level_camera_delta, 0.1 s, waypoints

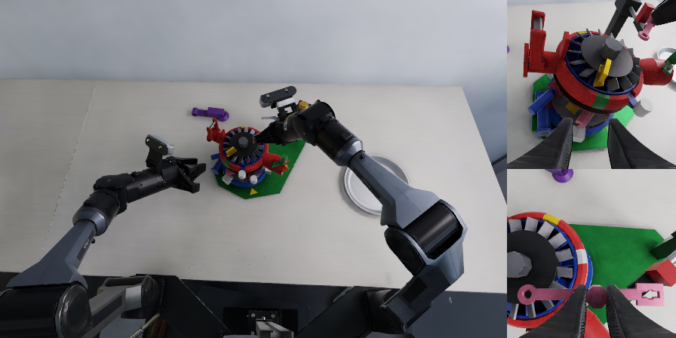R 60 656 409, -23 87 43, 92 6 39, 15. L -143 674 323, 65 54 54, 75 -30 -59, 26. Camera 871, 0 91 42, 100 0 0

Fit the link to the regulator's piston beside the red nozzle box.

R497504501500501501485 L500500500499499500501
